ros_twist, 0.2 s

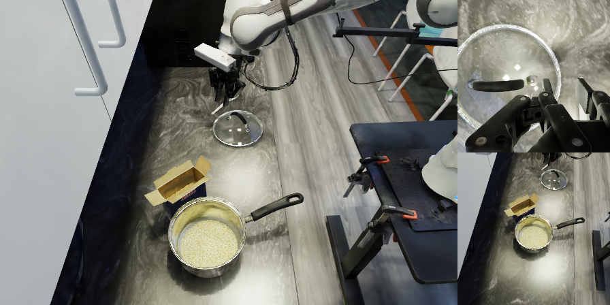R 684 -254 84, 21 22 -95, 71 -71 0, 32. Camera 697 523 739, -3 -65 -76, -100 5 0

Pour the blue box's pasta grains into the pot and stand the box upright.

twist: {linear: {x: 0.006, y: 0.136, z: 0.038}, angular: {x: 0.16, y: -0.17, z: -0.05}}
gripper: {position: 0.039}
